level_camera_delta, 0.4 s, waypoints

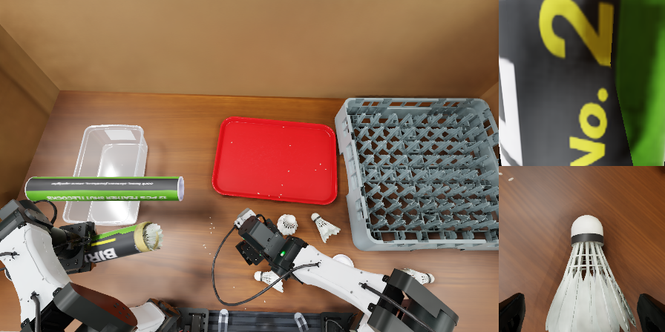R 20 843 149, -30 89 35, 76 0 65, 73. L -391 757 97, 7 100 0, -16 1 99, 68. Camera 891, 1 91 41, 100 -1 0

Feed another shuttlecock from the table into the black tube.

R506525499496498497499 L500500500500500500459
